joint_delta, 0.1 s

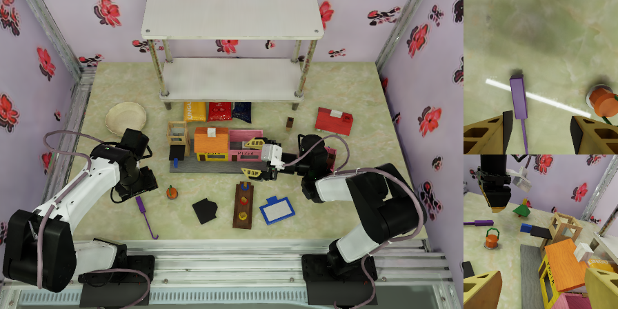R joints 21 90 24 56 -56 -29, 268 -54 163, 21 97 -9, 92 -16 36, 60. L joints -17 72 45 -55 -2 -37, 209 251 81, 13 1 -99, 37 -93 4, 45. Camera -166 -4 952, 49 -1 -87, -1 -100 0

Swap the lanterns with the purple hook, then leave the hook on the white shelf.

R500500500500500500499 L554560543428550536501
